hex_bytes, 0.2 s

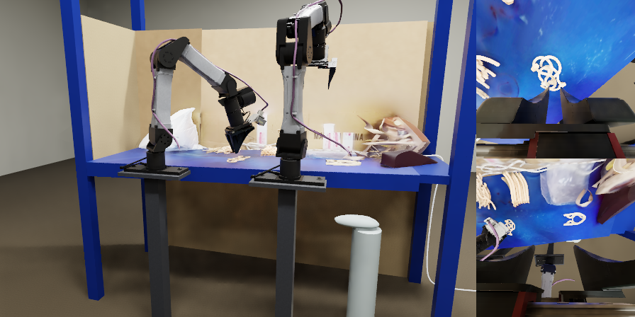R 283 -25 1260, 13 89 43, 95 0 -30, 87. L -7 220 1303, 30 95 11, 36 -1 -93, 23. Camera 268, 0 19 98, 100 0 0

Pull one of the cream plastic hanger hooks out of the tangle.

8008008008008008000007E581182F7A97FB8EBBF3
